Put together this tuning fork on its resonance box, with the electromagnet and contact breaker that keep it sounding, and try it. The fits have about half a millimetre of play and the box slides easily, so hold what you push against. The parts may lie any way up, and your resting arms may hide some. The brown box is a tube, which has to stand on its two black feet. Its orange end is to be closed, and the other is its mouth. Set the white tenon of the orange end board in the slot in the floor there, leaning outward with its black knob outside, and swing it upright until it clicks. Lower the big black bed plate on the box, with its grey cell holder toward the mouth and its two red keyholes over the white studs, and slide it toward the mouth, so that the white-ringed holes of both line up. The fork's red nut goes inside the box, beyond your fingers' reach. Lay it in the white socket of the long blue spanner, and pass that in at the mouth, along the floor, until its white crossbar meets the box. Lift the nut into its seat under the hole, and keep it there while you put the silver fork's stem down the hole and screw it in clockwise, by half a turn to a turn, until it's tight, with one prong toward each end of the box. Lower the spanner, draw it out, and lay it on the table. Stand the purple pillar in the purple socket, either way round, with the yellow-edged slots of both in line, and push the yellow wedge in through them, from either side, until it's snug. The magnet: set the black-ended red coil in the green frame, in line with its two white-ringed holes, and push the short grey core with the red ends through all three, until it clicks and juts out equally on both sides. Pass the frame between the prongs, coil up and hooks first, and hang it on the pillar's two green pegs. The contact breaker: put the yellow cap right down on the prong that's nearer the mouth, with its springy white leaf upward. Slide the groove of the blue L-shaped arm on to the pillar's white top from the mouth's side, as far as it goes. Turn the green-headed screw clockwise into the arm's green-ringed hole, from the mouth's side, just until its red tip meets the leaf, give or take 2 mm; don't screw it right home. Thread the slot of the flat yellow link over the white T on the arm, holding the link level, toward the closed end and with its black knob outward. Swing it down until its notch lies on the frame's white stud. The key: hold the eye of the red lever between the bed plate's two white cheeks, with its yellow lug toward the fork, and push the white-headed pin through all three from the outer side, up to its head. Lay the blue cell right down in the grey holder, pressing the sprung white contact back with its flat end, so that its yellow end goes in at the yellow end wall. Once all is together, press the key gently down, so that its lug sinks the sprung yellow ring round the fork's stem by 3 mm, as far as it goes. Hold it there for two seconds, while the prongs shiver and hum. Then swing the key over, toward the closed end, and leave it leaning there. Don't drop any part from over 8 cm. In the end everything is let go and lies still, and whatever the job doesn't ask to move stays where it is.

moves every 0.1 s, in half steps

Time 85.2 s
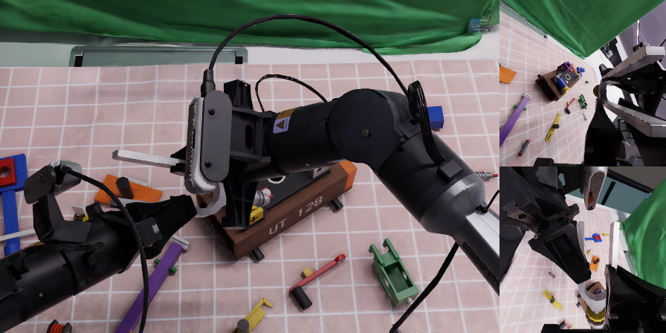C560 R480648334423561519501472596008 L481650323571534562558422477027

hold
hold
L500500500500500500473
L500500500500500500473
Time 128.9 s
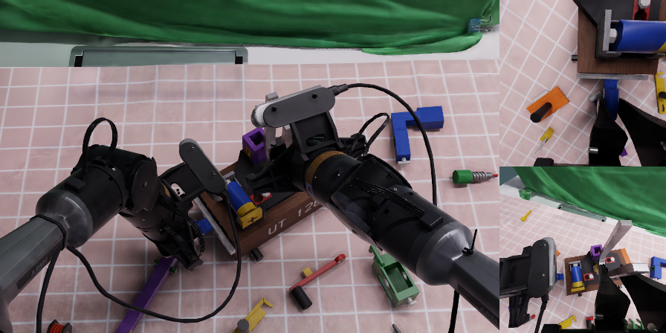C560 R510674354471571564592501540028 L478702337523596514554500416021

hold
hold
R498500502500502498495
R498498502500502496495
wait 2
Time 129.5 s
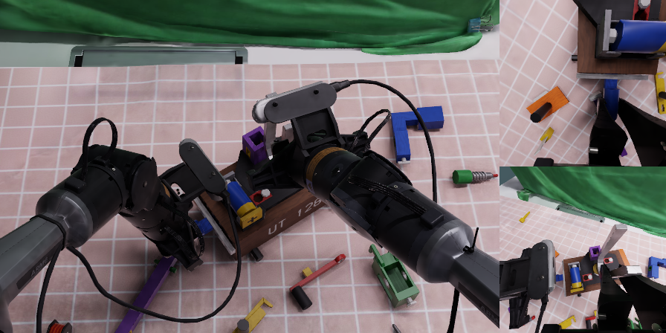C560 R510673355473571565592500539024 L478702337523596514554500416021

R498506500
R496506500
R496506500
R496506500
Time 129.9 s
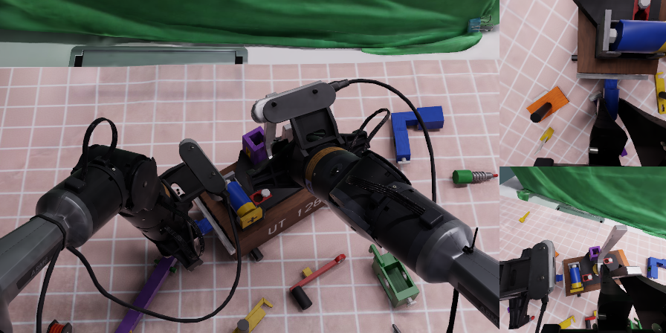C560 R510673355473571565592500539024 L478702337523596514554500416021

R498508500
R500506500
hold
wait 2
R500502500500500500495
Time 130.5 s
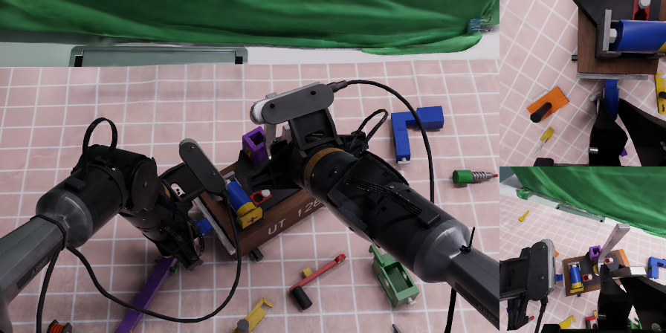C560 R510673355473571565592499539022 L478702337523596514554500416021

R500502500500500500495
R500502500498500500493
R500500500500500500493
R500500500500500500493
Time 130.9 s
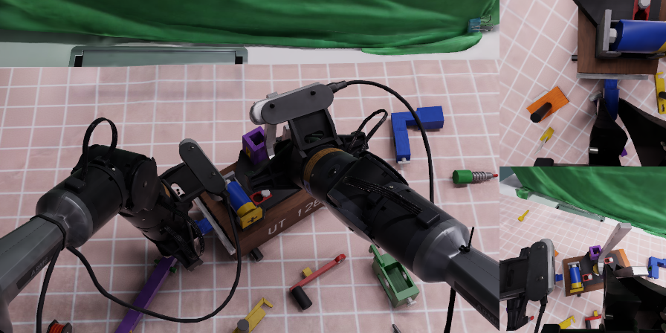C560 R510674355473571565592499539014 L478702337523596514554500416021

R500500500500500502495
R500498500500500502495
R500500500500500502495
R498500498500500500506
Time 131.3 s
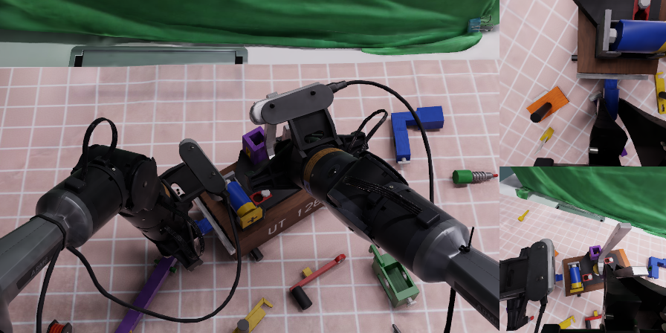C560 R510674355473571565592499539014 L478702337523596514554500416021

hold
hold
hold
R498502498500516500500
R498506498502532500500
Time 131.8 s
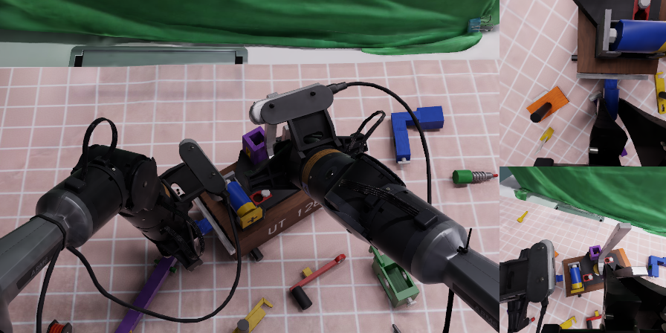C560 R510674355476571566594500535014 L478702337523596514554500416021

R496504498502542498500
R498504500500548498500
R500504502500550498500
R502502502500550500500
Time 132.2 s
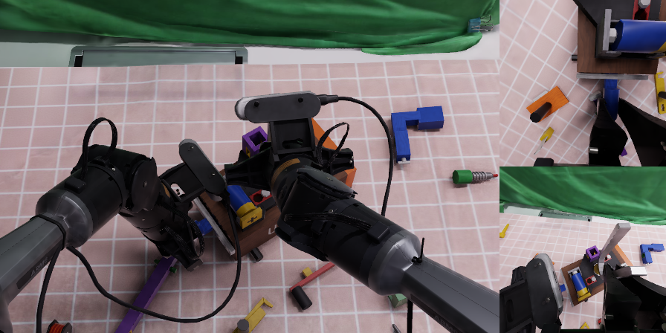C560 R508674354493571570599499511014 L477702337523596514554500416021

R502502502500550500500
R502502502500550500500
R502502502500550500500
R502502502500550498500
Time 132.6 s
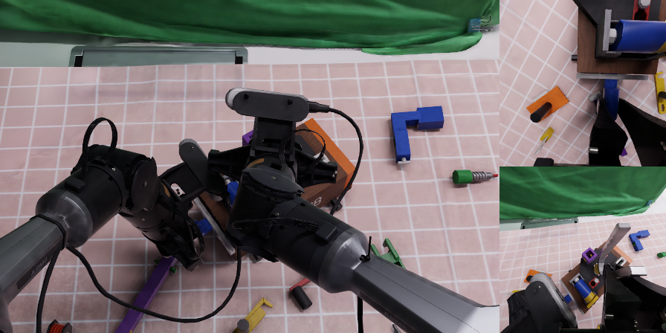C560 R508674354512571569599499484014 L478702337523596514554500416021

R504502502500534498500
R504502502500520498500
R506504502500508498500
R506502502
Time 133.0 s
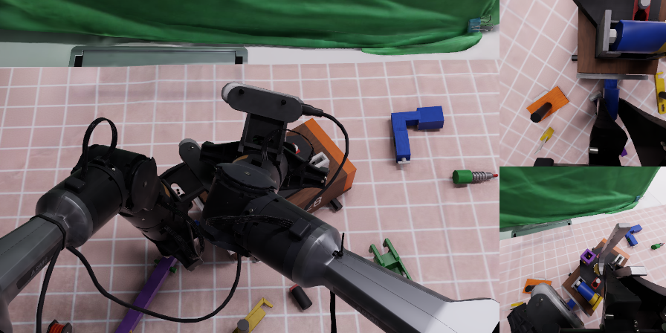C560 R507674354519571567597499474014 L478702337523596514554500416021

R506502502
R506502502
R504502502
hold
hold
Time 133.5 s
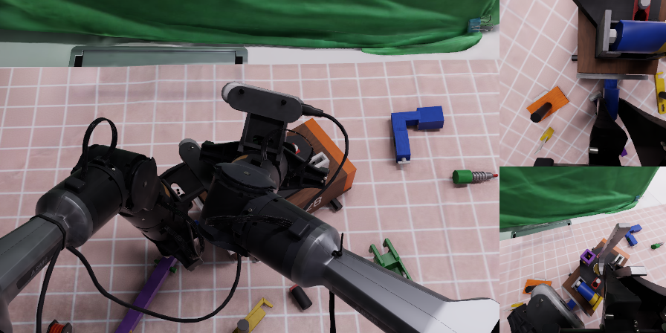C560 R507674354519571567596499473014 L478702337523596514554500416021

R500502500500500498517
R500500500500500498517
R500498500500500500510
R502492500
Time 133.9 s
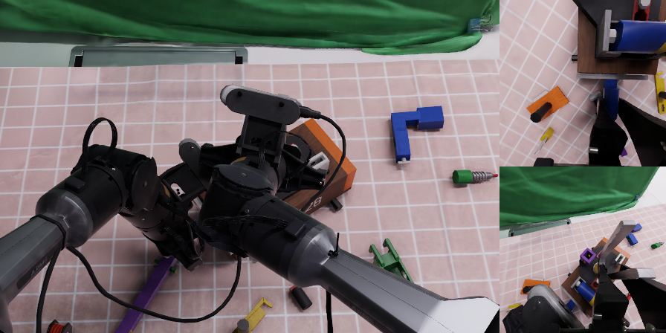C560 R507675355520572567596498473030 L478702337523596514554500416021

R500490500502484500500
R498490502502470500500
R496492500502458500500
R494492502502452502500
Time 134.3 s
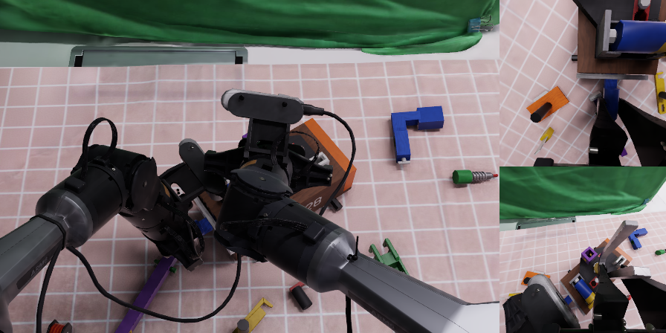C560 R507675354511571569599497487030 L478702337523596514554500416021

R494494502502450502500
R492494501502450502500
R490496497500452502500
R490496495500452502500
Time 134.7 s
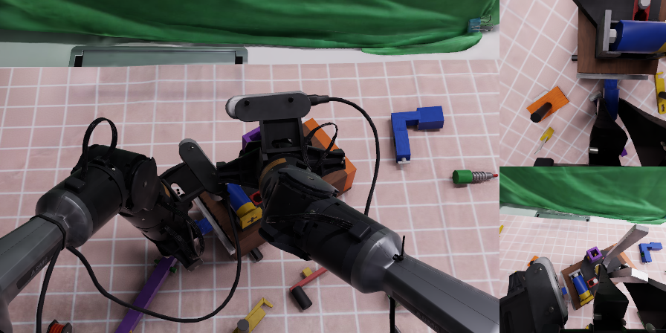C560 R507675355493571570599497513030 L478702337523596514554500416021

R490496495500452502500
R490494495502452504500
R492492495502452504500
R492492495502452504500
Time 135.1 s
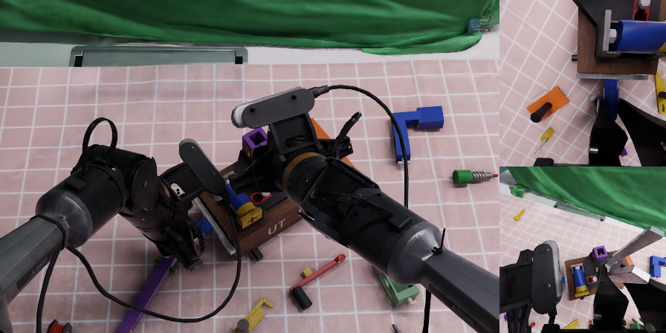C560 R506675355476572565592496539030 L478702337523596514554500416021

R492490497502466504500
R494490496502482506500
R496488496502494506500
R498488498504498506500
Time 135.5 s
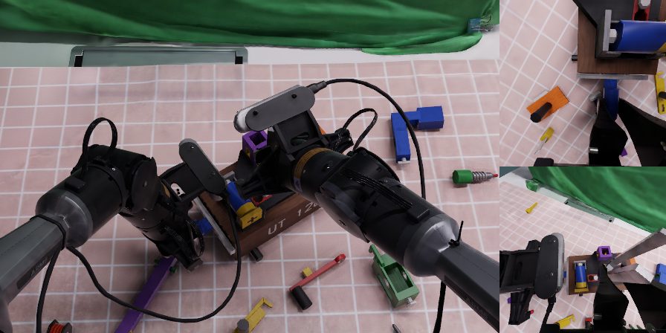C560 R506676354468573561587497549030 L478702337523596514554500416021

R498488500504500506500
R498488500
R500490500
R500494500
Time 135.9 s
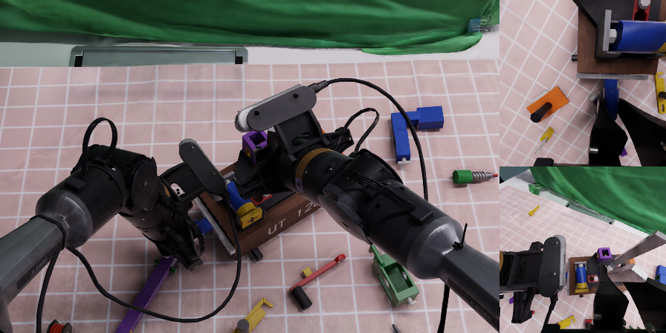C560 R505674354467571562587498549030 L478702337523596514554500416021

hold
hold
hold
hold
R500500500500500500540
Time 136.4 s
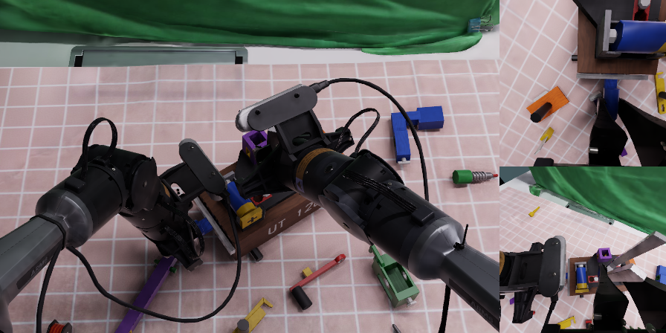C560 R505674354467571562587498549037 L478702337523596514554500416021

R500500500500500498540
R500500500500500498533
R500500500500500498514
R500500500500498498505
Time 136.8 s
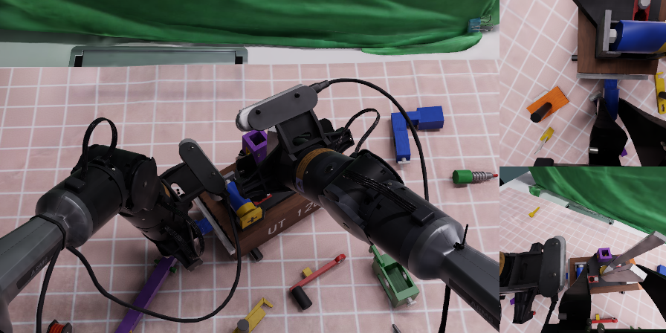C560 R505674354467571562587499548078 L478702337523596514554500416021

hold
R508494495500486498500
R515490491498476500500
R517486491498466500500
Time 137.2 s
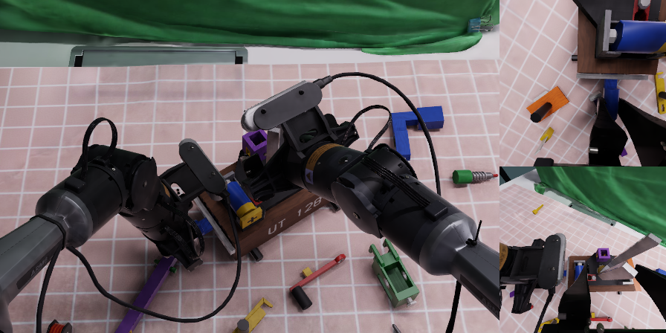C560 R507673354462571560583498556078 L478702337523596514554500416021

R517486491498462500500
R512494493498460500500
R506498498498460500500
R500494504500458500500
